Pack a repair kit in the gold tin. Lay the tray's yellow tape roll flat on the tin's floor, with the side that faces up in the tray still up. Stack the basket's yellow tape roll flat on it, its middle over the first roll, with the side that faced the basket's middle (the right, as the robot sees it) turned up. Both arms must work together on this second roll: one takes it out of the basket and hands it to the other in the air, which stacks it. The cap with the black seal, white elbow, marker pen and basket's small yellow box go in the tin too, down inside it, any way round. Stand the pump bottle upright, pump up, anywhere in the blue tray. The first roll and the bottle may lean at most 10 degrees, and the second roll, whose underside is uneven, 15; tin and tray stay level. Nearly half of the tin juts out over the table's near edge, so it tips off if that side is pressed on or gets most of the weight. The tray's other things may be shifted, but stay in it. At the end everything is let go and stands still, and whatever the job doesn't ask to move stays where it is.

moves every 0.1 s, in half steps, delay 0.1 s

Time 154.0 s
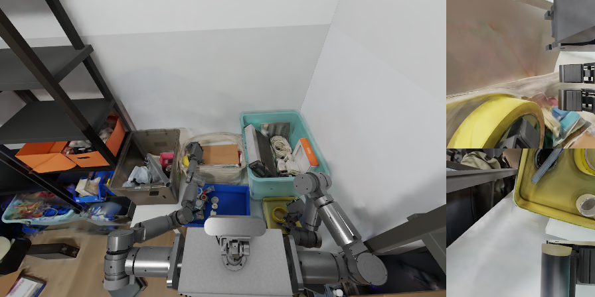C548 R601765345536587465458481411121e588657344 L430753462422561515495470595042e443718334

hold
hold
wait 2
L498500501500500500511
L496500502500500500511
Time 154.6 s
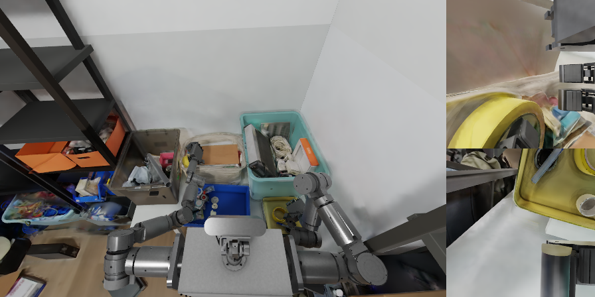C548 R601765345536587465458481411121e588657344 L430754462422561515495470595045e443718334

L496502500500500500505
L496502500
L496502500
L496500502
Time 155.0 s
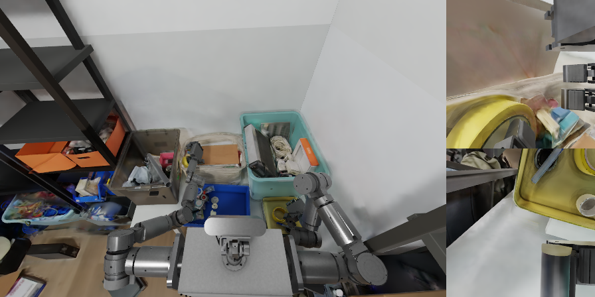C548 R601765345536587465458481411121e588657344 L430753463422561516495469595051e443718334

L496502500500500500511
L496502500500500500511
L496502500500500500506
L494502501
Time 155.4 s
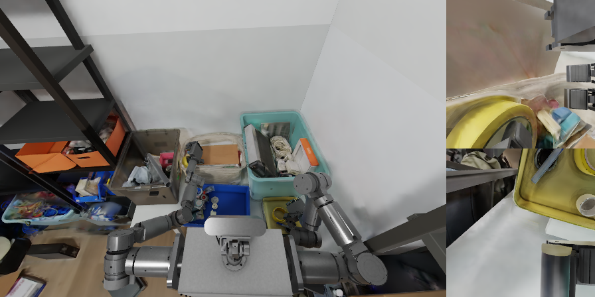C548 R601765345536587465458481411121e588657344 L429753463422561516495469595060e442719334

L494502501
hold
L497502499500500500511
L496502500500500500511
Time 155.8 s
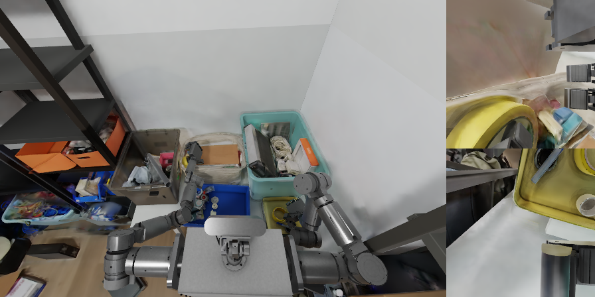C548 R601765345536587465458481411121e588657344 L429753463423562516495469595061e441719334

L496502500500500500505
L496502500
L496500500
L496500500500500500511
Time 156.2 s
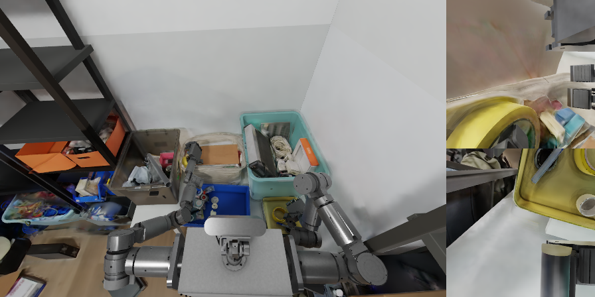C548 R601765345536587465458481411121e588657344 L428754463423561516495469595070e440720334

L494502501500500500511
L494502501500500500506
L496502500
L497502499
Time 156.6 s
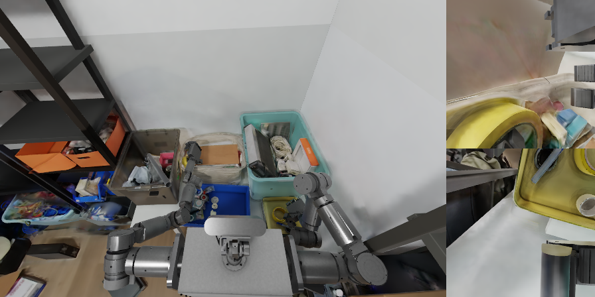C548 R601765345536587465458481411121e588657344 L427754463423562516495469595079e440721334

hold
hold
hold
hold
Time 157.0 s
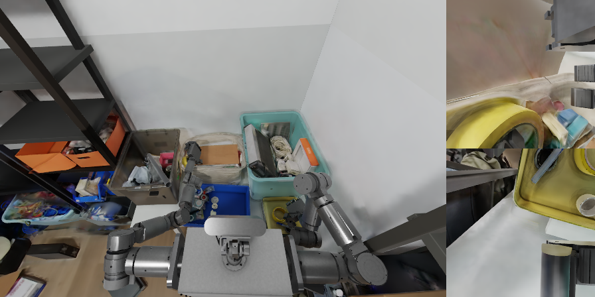C548 R601765345536587465458481411121e588657344 L427754463423562516495469595079e439721334

L499498498498500501484
L502496499499500503484
L504496500
L509498500
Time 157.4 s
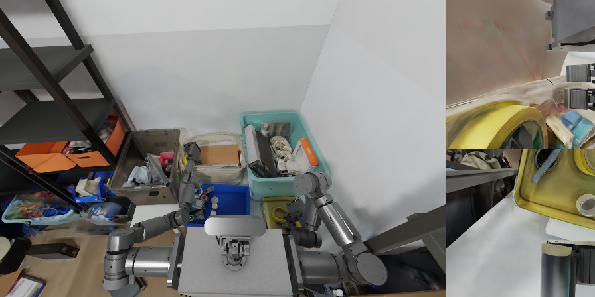C548 R601765345536587465458481411121e588657344 L425754462421560515495470595061e439722333

L509498500
L507498501499500498494
L506500499499500498494
L506500499
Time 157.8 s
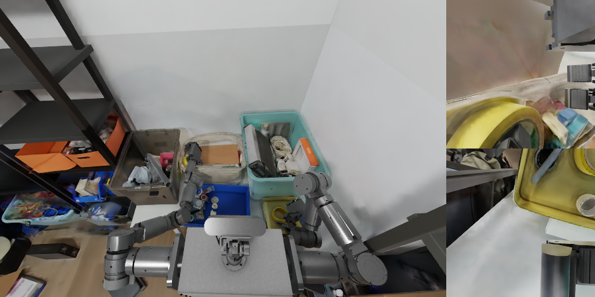C548 R601765345536587465458481411121e588657344 L427754463422560515495470595060e441720334

L506500499
L504498500
L504500500
L504500500
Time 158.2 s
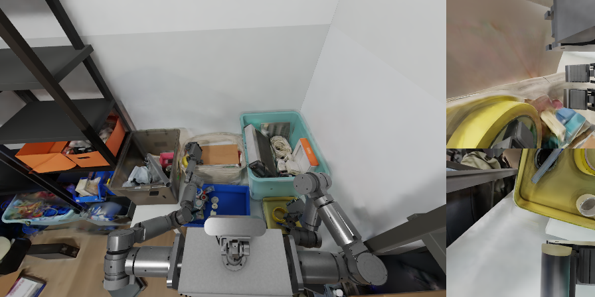C548 R601765345536587465458481411121e588657344 L428754462422560515495470595057e441719334

L504498500
L504498500
L506500499
L504500500
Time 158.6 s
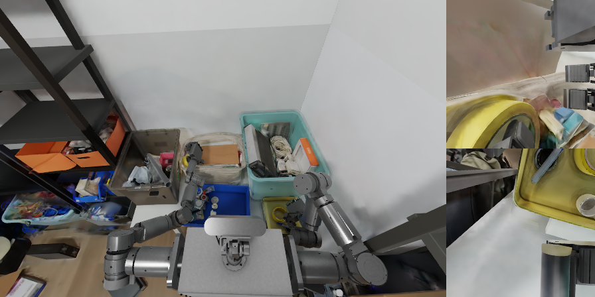C548 R601765345536587465458481411121e588657344 L429754462421560515495470595057e442719334

L504498500499500498485
L506494499500500500485
L504496498500500500505
hold
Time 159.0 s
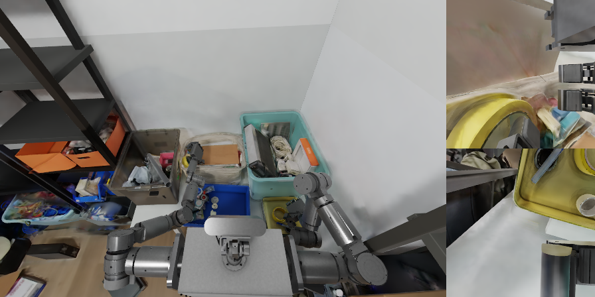C548 R601765345536587465458481411121e588657344 L430753462421560515495470595039e443718334

hold
hold
hold
hold
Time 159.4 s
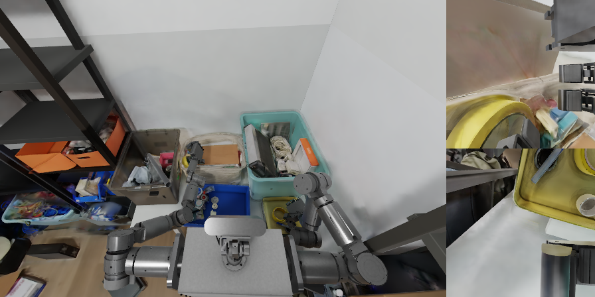C548 R601765345536587465458481411121e588657344 L431753462422560515495470595040e443718334

hold
hold
L503502501500500500521
L505502502502500499521
